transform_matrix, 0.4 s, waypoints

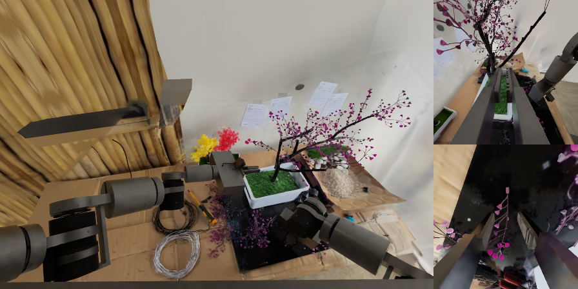R 366 -297 37, 2 -2 -100, 66 75 0, 30. L 503 -135 321, 26 -93 -27, -96 -27 1, 6. Base. Camera 77 -3 911, 68 0 -73, -1 -100 -1
right matrix: -0.748 0.664 0.024 0.366 0.663 0.748 -0.022 -0.297 -0.032 0.000 -0.999 0.037; gripper: 0.030
left matrix: 0.079 -0.963 0.258 0.503 -0.254 -0.269 -0.929 -0.135 0.964 0.007 -0.266 0.321; gripper: 0.006
base: 0.000 0.000 0.000

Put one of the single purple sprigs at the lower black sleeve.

right matrix: -0.748 0.664 0.024 0.366 0.663 0.748 -0.022 -0.296 -0.032 0.000 -0.999 0.033
left matrix: 0.080 -0.963 0.259 0.503 -0.246 -0.270 -0.931 -0.135 0.966 0.011 -0.259 0.321
